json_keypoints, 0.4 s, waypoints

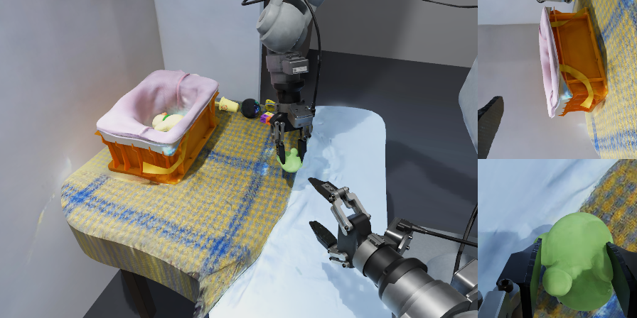R 347 -47 85, -19 28 -94, 83 56 0, 44. L 289 169 190, 69 -70 -16, -16 7 -99, 88. Camera 291 561 601, 22 -73 -65, -96 -29 0
{"right": {"points": [369.8, -80.0, 198.0, 321.0, -64.5, 84.9, 373.9, -28.8, 84.9]}, "left": {"points": [205.5, 253.3, 209.1, 280.0, 172.7, 136.4, 297.0, 165.0, 243.2]}}

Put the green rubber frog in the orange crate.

{"right": {"points": [429.0, -97.6, 244.1, 408.2, -60.5, 131.5, 427.8, -56.5, 130.9]}, "left": {"points": [205.5, 253.2, 209.2, 280.0, 172.6, 136.3, 297.0, 164.8, 243.4]}}
